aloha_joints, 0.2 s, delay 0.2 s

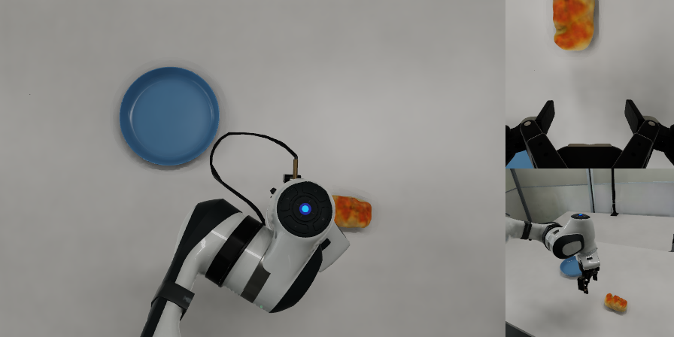R joints -11 2 -15 -120 0 121 63, 497 -233 111, 0 1 -100, -100 -4 0, 88. Camera 464 -177 1195, 11 1 -99, 8 -100 0
[-0.189, 0.041, -0.255, -2.088, 0.004, 2.112, 1.093, 1.00]

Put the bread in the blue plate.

[-0.194, 0.042, -0.262, -2.107, 0.000, 2.144, 1.159, 1.00]
